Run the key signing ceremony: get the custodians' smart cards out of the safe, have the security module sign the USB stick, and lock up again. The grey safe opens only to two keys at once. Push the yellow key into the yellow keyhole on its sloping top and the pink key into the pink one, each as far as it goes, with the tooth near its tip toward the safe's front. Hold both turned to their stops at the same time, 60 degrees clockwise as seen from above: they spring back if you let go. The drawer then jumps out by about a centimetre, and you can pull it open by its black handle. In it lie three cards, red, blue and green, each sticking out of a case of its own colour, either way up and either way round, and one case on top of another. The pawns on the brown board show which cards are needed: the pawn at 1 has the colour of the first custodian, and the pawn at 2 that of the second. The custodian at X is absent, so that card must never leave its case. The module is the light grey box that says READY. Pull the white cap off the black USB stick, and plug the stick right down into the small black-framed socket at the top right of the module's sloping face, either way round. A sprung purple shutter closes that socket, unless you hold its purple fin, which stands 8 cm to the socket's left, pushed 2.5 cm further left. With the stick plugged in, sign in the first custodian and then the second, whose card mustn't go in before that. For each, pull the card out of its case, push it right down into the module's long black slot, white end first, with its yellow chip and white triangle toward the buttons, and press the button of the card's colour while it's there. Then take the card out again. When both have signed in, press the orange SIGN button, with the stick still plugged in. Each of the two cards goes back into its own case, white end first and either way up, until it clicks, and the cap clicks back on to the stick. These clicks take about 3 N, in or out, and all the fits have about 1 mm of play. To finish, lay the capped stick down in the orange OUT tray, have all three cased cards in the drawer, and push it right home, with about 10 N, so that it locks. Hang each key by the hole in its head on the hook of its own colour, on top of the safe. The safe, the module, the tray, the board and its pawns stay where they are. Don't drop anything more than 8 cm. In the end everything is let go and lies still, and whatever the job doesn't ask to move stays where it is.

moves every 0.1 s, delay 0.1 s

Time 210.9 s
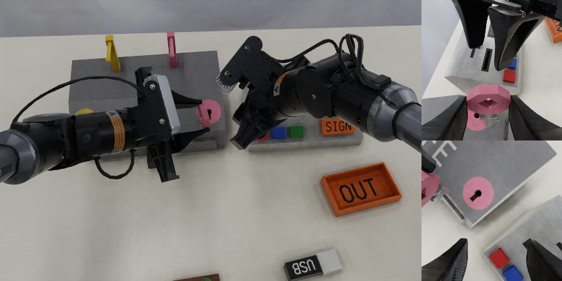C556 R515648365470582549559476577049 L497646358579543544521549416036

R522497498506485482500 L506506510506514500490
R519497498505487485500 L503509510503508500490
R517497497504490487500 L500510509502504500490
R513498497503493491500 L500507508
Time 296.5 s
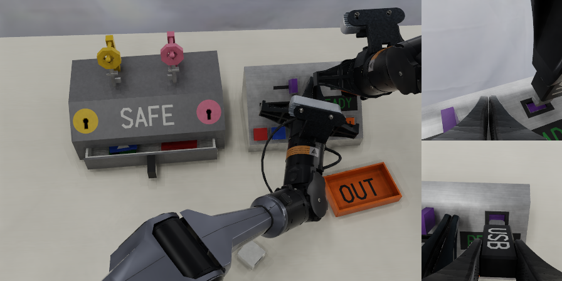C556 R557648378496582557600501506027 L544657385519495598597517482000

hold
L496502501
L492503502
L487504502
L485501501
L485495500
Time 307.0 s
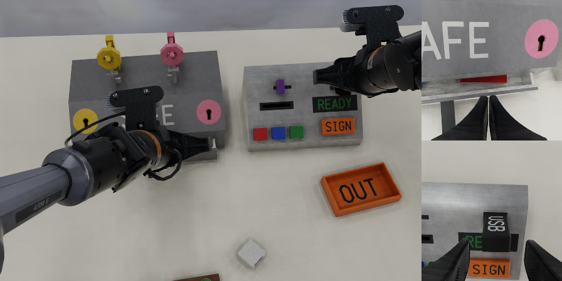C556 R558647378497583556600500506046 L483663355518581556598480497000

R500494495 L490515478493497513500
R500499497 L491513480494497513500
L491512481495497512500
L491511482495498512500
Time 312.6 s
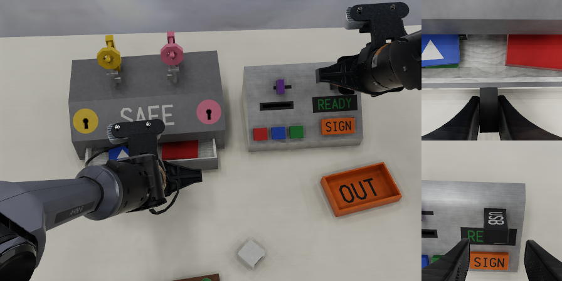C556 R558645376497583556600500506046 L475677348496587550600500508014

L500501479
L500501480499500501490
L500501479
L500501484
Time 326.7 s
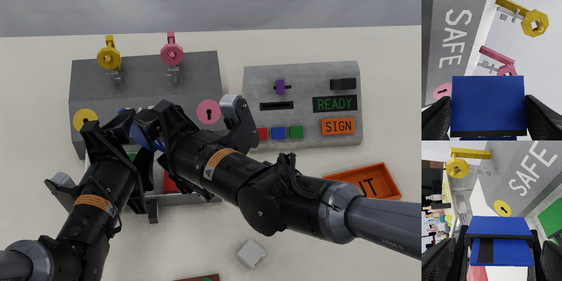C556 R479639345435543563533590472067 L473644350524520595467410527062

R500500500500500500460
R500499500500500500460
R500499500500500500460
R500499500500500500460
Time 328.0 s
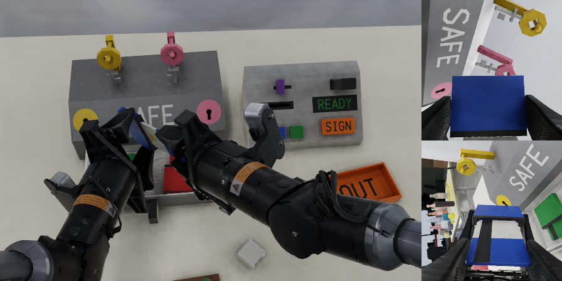C556 R487633337435541564533591474047 L473644350524519595466410527062

R526505501498495485490 L503500499
R528514511498494479490 L503498500
R529514515500493476490 L502498500
R530512517501493475490 L501498500
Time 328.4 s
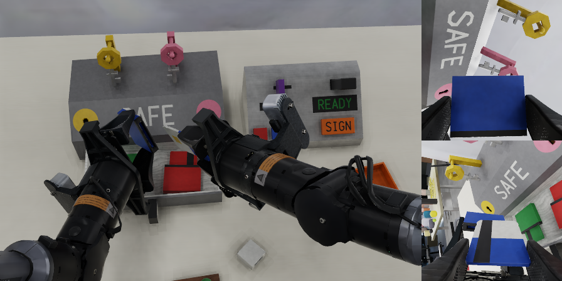C556 R496634339439551561547585476047 L473644350524521595467410528062

R531513519501494474490 L501498500
R531515519500494474490
R532517519500495474490
R532518518499494474490
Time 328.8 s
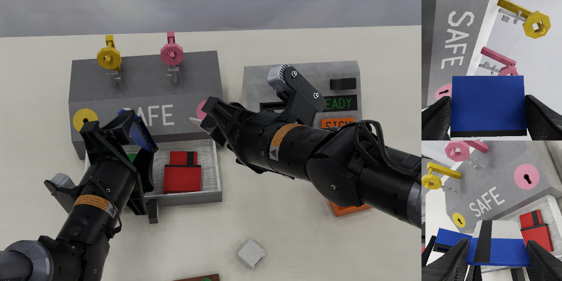C556 R504636346450563559570570484047 L473644350524521595467410528062

R531517518499494474490
R531516518500494474490
R532516518500494474490
R533516518500494474490
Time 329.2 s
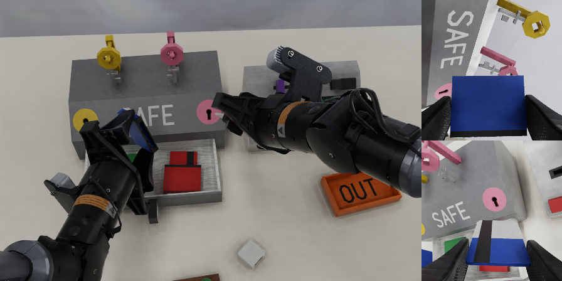C556 R513640353464573557587549492047 L473644350524521595467410528062

R533516519499494474490
R533516519499494475490
R532515517499495476490
R524511511499496482490
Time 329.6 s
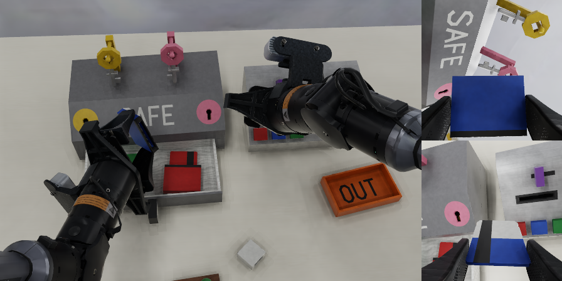C556 R521644361480579557597525500047 L473644350524521595467410528062

R520510510499497485490
R518510509499498487490
R517510509499499488490
R516509507499500490490
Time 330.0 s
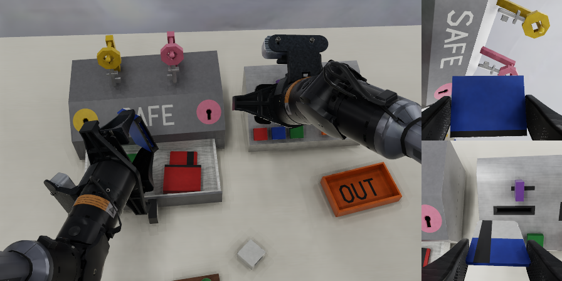C556 R526647365489581558599509506047 L473644350524521595467410528062

R512509505499500493490
R509509504499501496490
R507509504498501497490
R506509505
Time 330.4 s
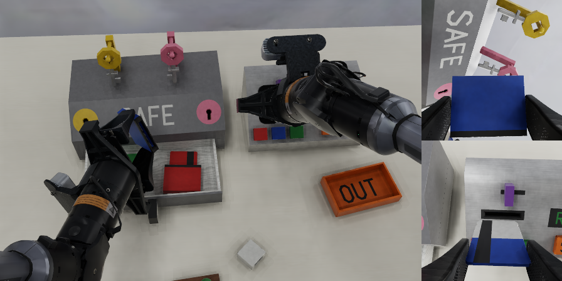C556 R528649367494581558600502507047 L473644350524521595467410528062

R505508505
R505507503
R504505502
R503502501
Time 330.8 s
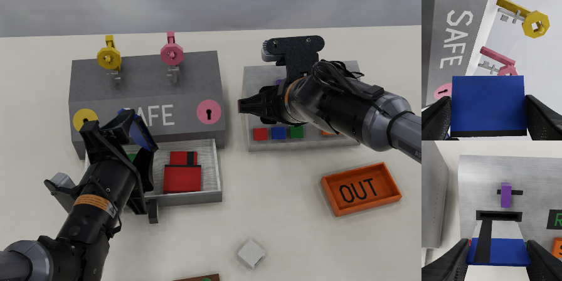C556 R529652368495582557600501507047 L473644350524521595467410528062

R502501501
hold
R502501500
R502501500
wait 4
R501503501
R501505503499500500490
R501506504
R500504504
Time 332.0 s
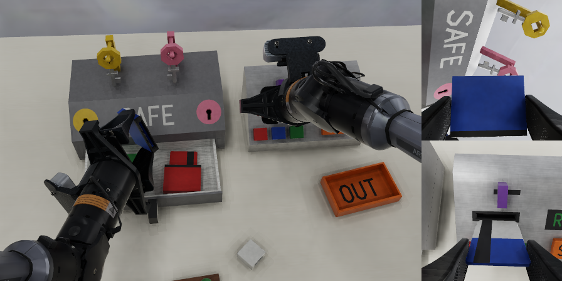C556 R530653369496582556600500506047 L473644350524521595466410528062

R498502503
R497500502
R497499501
R498499500
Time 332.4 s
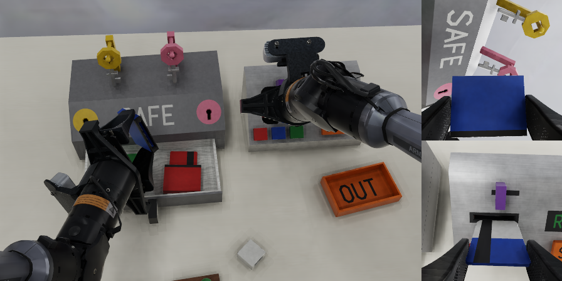C556 R530654370497583556600500506047 L473644350524521595466410528062

R498499500
R498499500
hold
hold
hold
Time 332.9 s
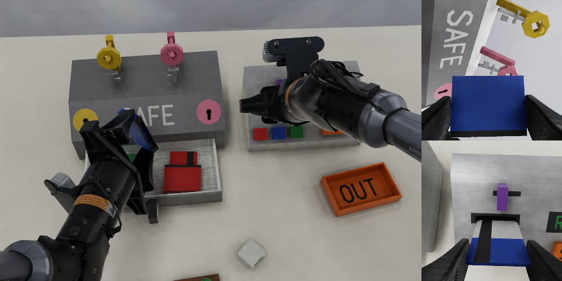C556 R530654370496583556600501506047 L473644350524521595466410528062

R499500501
R500502502
R500502502
R500504502
R500504503
R500505503
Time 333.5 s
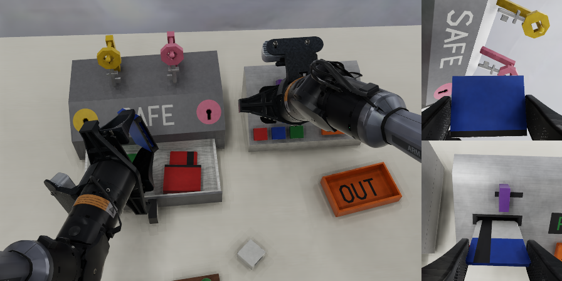C556 R530654371495582556600501507047 L473644350524521595466410528062

R501508506
R501511508
R502514509
R501513509
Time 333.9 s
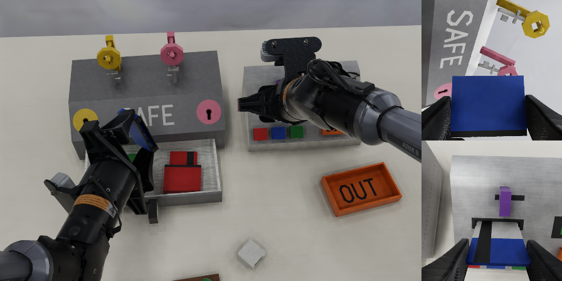C556 R529657372495582556600501506047 L473644350524521595466410528062

R501511508
R501508505
R501507505
R501507505
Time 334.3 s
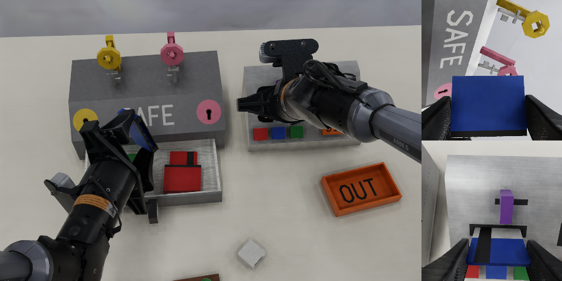C556 R529660375495583556600502506047 L473644350524521595466410528062

R500508506
R501509506
R501507505
R501504503
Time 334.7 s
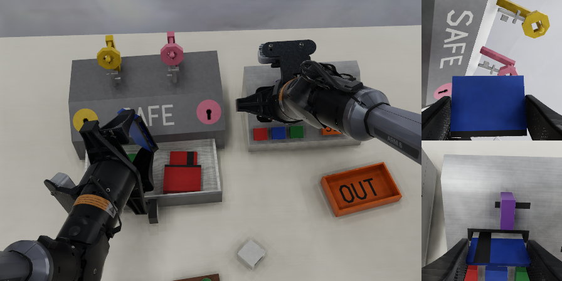C556 R529662376495583556600501507047 L473644350524521595466410528062

R501502501
R501502501
R501502501
R501502501
R501502501
hold
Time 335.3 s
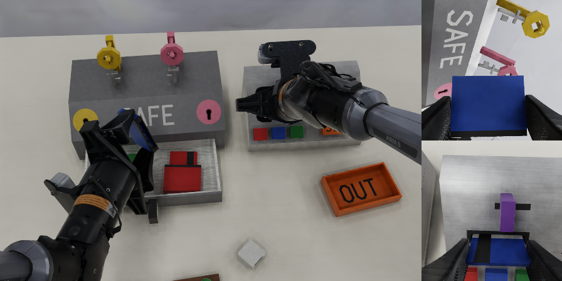C556 R529662376495583556600501506047 L473644350524520595466410528062

hold
hold
R500501501500500500514
R500501500500500500514
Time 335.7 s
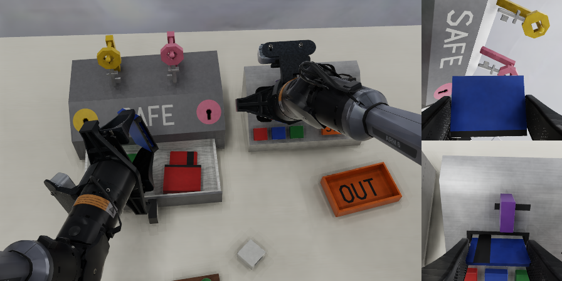C556 R529662377495582556600501506047 L473644350524520595466410528062

R500501500500500500512
hold
R501497499
R501497499
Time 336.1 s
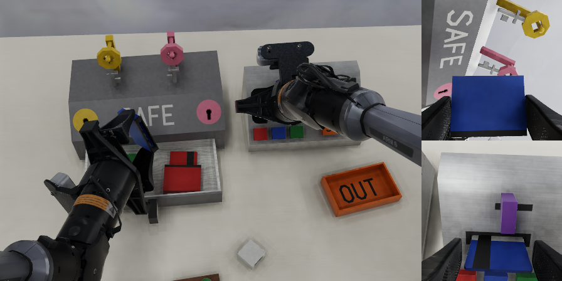C556 R529663377496583556600501507059 L473644350524521595466410528062

R500498499
R498505487502500500500
R496512476504500500500
R496511478504499500500
R486509481501497500500
R481505485499496501500
